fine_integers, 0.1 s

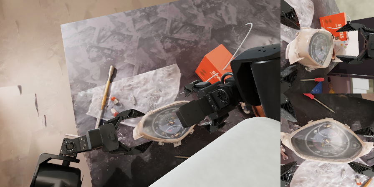R 263 -141 103, 7 15 -99, 98 18 10, 92. L 258 2 53, -1 -97 -25, -100 3 -7, 82. Camera 170 60 783, 27 -8 -96, -28 -96 0
26319,-14122,10268,-19642,-23812,-2519,9211,25785,244,5263,13379,-14576,11153,8241

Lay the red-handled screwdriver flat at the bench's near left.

24776,-14880,12243,-20188,-23207,-2407,9240,25841,3240,5945,13382,-14556,11137,9240
